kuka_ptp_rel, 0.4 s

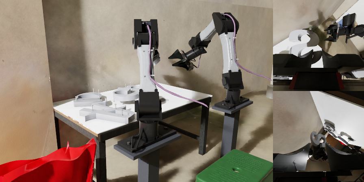R joints -28 108 76 -31 -55 79, 429 -340 156, 62 60 -51, -76 28 -59, 59. L joints -40 131 114 -3 27 -25, 431 -192 194, 35 -88 -31, -70 -47 53, 33. Camera -538 835 378, 71 -65 -26, -67 -74 0

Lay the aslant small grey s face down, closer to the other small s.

R: PTP_REL {A1 -3.12, A2 5.27, A3 9.53, A4 -14.01, A5 0.13, A6 -5.71}
R: GRIP(58.7)
L: PTP_REL {A1 -3.16, A2 8.24, A3 12.50, A4 -10.83, A5 -4.57, A6 15.79}
L: GRIP(0.0)
